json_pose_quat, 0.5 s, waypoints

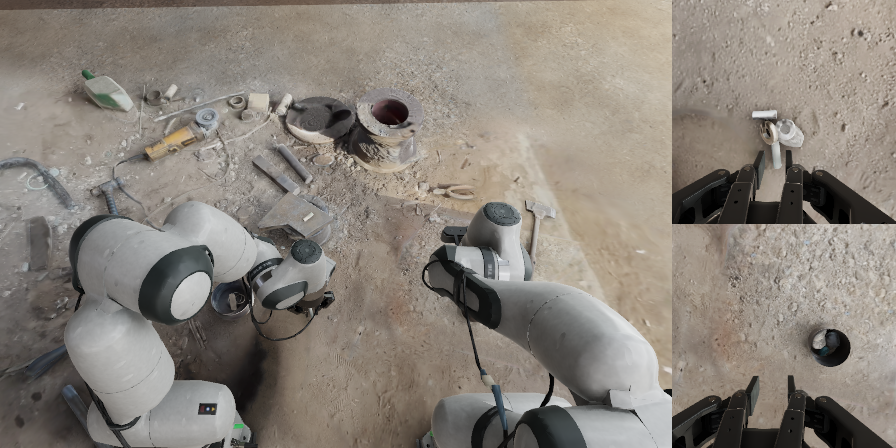R 333 -300 173, -3 3 -100, 0 -100 -3, 34. L 324 84 21, -3 4 -100, 26 -96 -4, 26. Camera -95 -26 1170, 53 4 -85, 4 -100 -2
{"right": {"position": [0.333, -0.300, 0.173], "rotation": [0.013, -1.000, 0.000, 0.015], "gripper": 0.034}, "left": {"position": [0.324, 0.084, 0.021], "rotation": [0.020, -0.991, -0.133, 0.012], "gripper": 0.026}}

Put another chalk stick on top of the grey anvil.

{"right": {"position": [0.334, -0.300, 0.173], "rotation": [0.013, -1.000, -0.001, 0.015], "gripper": 0.035}, "left": {"position": [0.324, 0.083, 0.010], "rotation": [0.018, -0.991, -0.133, 0.012], "gripper": 0.027}}
